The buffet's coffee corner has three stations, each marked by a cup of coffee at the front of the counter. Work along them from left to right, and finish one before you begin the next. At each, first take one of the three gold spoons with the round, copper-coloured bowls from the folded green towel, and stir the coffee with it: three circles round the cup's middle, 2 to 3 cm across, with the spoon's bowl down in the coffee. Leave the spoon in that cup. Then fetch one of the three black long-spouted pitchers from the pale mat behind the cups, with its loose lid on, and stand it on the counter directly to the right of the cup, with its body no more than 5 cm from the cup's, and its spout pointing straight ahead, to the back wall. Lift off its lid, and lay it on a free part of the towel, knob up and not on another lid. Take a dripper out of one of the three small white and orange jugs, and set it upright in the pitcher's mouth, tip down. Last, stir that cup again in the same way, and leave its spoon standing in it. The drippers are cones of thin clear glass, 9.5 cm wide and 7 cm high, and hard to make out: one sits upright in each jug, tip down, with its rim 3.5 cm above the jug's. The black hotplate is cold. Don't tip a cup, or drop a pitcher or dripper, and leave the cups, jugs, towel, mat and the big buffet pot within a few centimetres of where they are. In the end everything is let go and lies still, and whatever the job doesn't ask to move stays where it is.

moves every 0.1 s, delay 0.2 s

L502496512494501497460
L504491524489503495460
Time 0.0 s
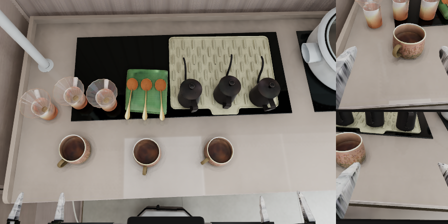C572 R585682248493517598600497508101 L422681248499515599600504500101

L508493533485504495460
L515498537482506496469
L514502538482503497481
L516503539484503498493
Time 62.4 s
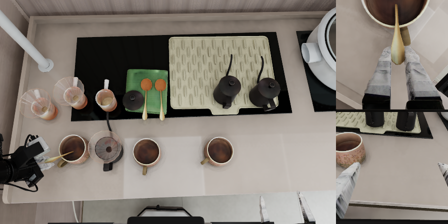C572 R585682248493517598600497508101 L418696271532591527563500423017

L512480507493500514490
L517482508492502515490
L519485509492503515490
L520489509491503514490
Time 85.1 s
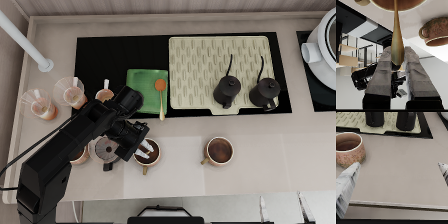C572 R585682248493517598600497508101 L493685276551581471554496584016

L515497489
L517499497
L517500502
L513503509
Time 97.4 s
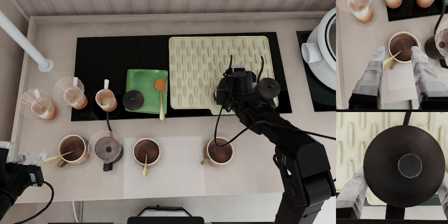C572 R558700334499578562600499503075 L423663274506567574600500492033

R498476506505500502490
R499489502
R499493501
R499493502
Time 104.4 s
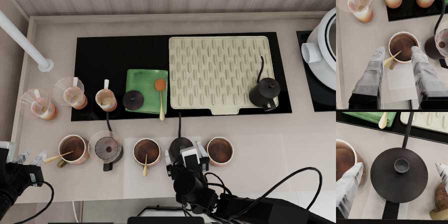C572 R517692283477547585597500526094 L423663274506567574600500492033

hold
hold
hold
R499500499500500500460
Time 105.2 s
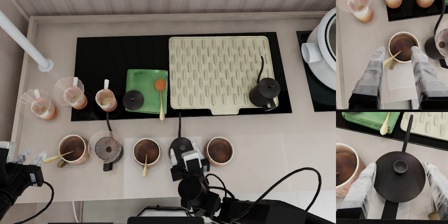C572 R518690283475542587596500527057 L423663274506567574600500492033

R500500500500500500466
R500500500500500501481
R500500500500500500485
R500500500500500500485
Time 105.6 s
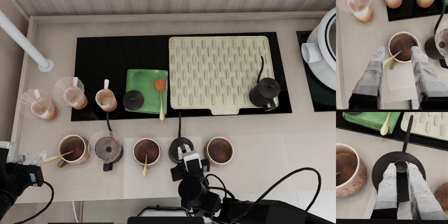C572 R518690283475542587596500527016 L423663274506567574600500492033

R499500500500500500485
R500492500
R500484500
R500474500
R499464501
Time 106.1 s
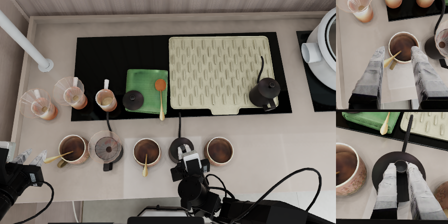C572 R518690283476543587596499528016 L423663274506567574600500492033

R498473501501501503490
R498486501501501503490
R500497501
hold
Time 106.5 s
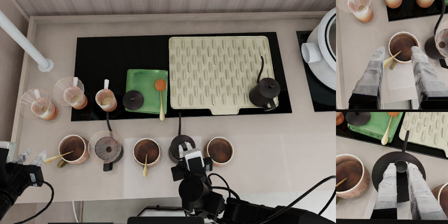C572 R518680283475542587596500527016 L423663274506567574600500492033

hold
R493499512500498500490
R487499524500496500490
R484501533501496500490
R484503534501496500490
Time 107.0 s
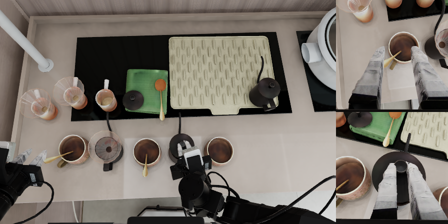C572 R516680285473542587596500529016 L423663274506567574600500492033

R483505535501496500490
R484505535501496501490
R483506535501496501490
R483506535501496500490
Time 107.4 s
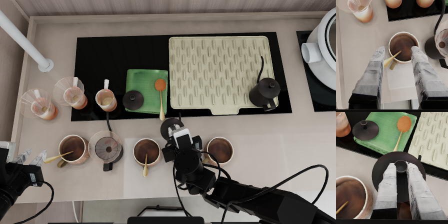C572 R509681297467541585593500536016 L423663274506567574600500492033

R483506536501495500490
R484505535500495500490
R484506536500496500490
R483506535501496500490
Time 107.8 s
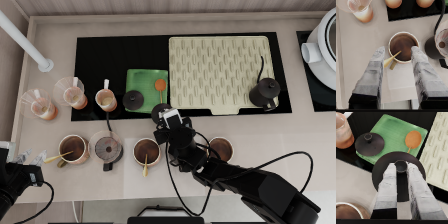C572 R502683310461541583590500543016 L423663274506567574600500492033

R483507535501495500490
R484507535501495500490
R484506535501496500490
R484507535501496500490
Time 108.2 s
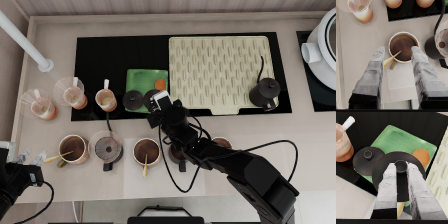C572 R494686323455541580587500549016 L423663274506567574600500492033

R483507535501495500490
R484509535501495500490
R484510535501495501490
R485510532501495501490
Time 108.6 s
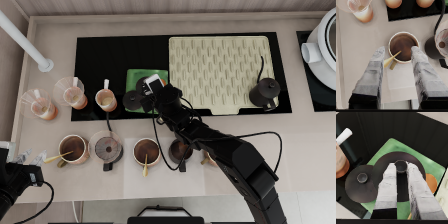C572 R487689335450540577583499555016 L423663274506567574600500492033

R491507522
R495509516501498500490
R494512511
R495511511501498500490
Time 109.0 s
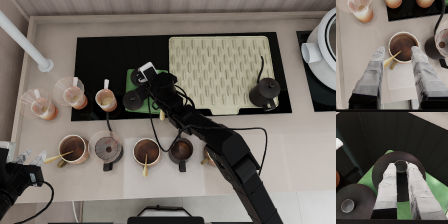C572 R482693345446540574580499560016 L423663274506567574600500492033

R497511510
R499508507
R500506504
R500506501
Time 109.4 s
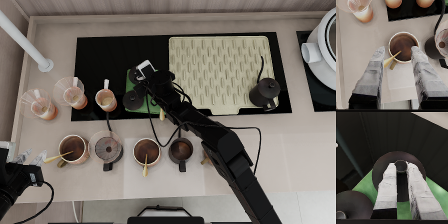C572 R480697348444540573579499561016 L423663274506567574600500492033

R501507501
R501508500
R501508501
R501508501
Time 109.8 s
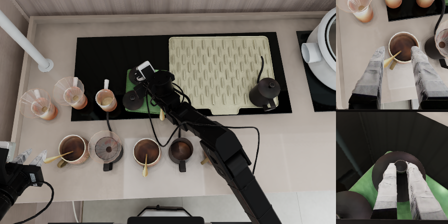C572 R480699349444539573579499561016 L423663274506567574600500492033

R501506501
R501504501
R501501501
hold
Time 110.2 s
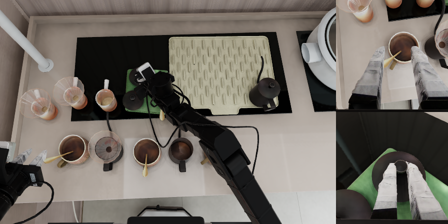C572 R480701349444539573579499561016 L423663274506567574600500492033

hold
hold
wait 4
R500501500500499500519 L504504510501503504505
R500500500500499500520 L508509520502506507505
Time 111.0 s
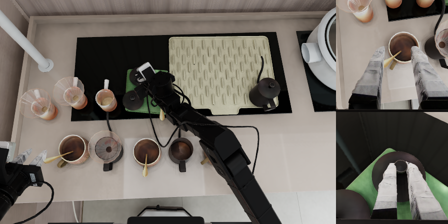C572 R480701349444539573579499561016 L423663274506567574600500492033

R505487496500501500516 L514514527501509509500
R509473491 L515517529499509509500
R506475493 L512513519499507505500
R513475490500502501500 L512514520499507506500
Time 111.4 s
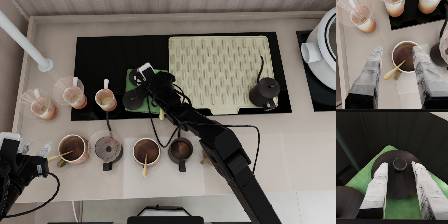C572 R481701348444541572579499562034 L425664282504564576599510487037

R521483484498504500500 L512515525500507509500
R527488478496505498500 L514516530500509510500
R528485478497505499500 L515520530499509510500
R528483478498504500500 L514520530499508510500
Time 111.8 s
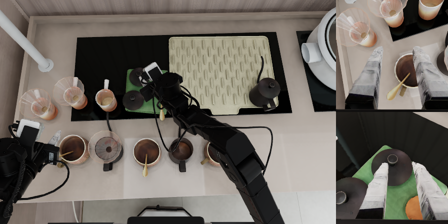C572 R487693343447542574581499559034 L429667290504563577595521478037

R530487478497504500500 L515520530499509510500
R531490479497505499500 L515520531499509510500
R532490479497505499500 L514519532500508510500
R531489478497505499500 L514520531500508510500
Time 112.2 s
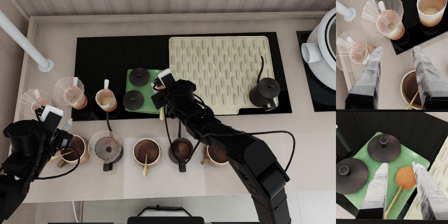C572 R498688335451545575584500554034 L433672301504562578588534468037

R531489479498505499500 L514520530500508510500
R531489479498505500500 L512518525499506508500
R531490478497505500500 L511516521499505506500
R532490478497505499500 L507510512499503504500
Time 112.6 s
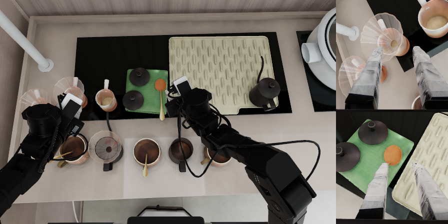C572 R510684327457548576587501549034 L437676312504561579580546460037

R531490478497505499500 L504506505
R531490479497505499500 L502503501
R531490479498505499500 L502501501
R532490479498506500500
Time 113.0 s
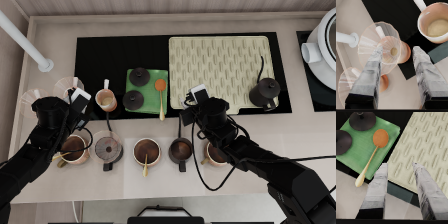C572 R522681319462551577590502544034 L439679316504562579576549458037

R532491478497506500500
R531490478497505499500
R531490478498505499500
R531489478498505499500
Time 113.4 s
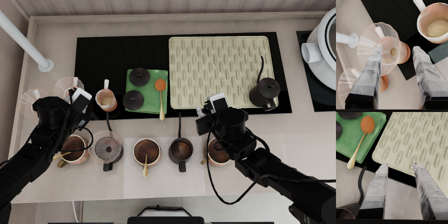C572 R534677312468554578593502537034 L439679316504562578576549457037

R531490478497505499500
R531490479497505500500
R531490479498505500500
R532490478498505500500
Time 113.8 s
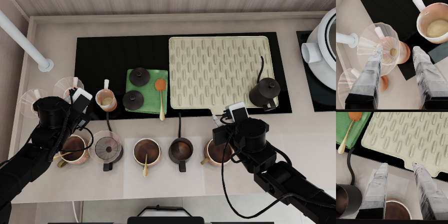C572 R545674304473557577595501531034 L440680317504562578576549457037

R531490478498505500500
R531490478498505500500
R530490478497505500500
R530490478498505499500
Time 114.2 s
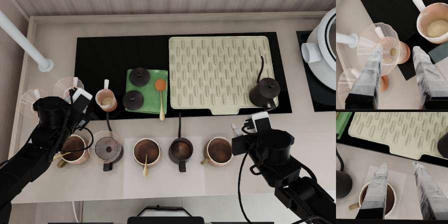C572 R558670296479560577597501525034 L440680317504562578576549457037

R530489479498505499500
R530488479498505500500
R528488481498505500500
R519491487500504500500
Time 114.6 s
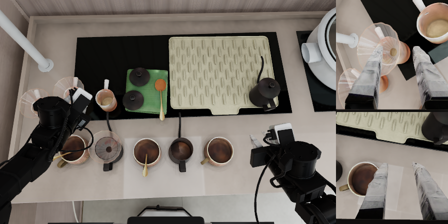C572 R569668287485564575598501519034 L440680317504562578576549457037

R516492490500503500500
R515494489
R515493490500503500500
R513494491500503500500
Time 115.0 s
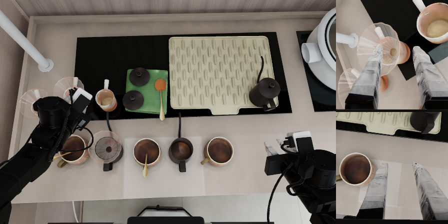C572 R577665282488566575599501515034 L440680317504562578576549457037

R508496494
R507496495500501500500
R506496495500501500500
R506496495
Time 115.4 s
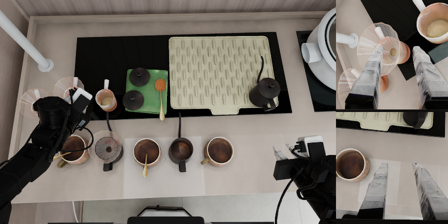C572 R581664279490566574599501512034 L440680317504562578576549457037

R506496495500501499500
R506496495
R505496496500501500500
R503497497
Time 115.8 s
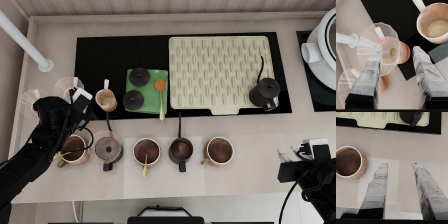C572 R584663278492567574599500511034 L440680317504562578576549457037

R501498499
hold
hold
hold
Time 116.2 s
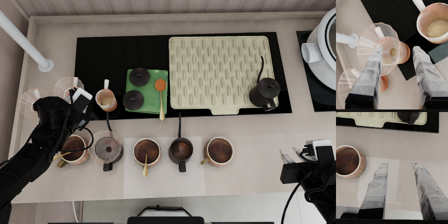C572 R585663277492567574599500510034 L440680317504562578576549457037

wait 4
L496510501
L492520503
L490529505
L490531507
L493526510
L495522511
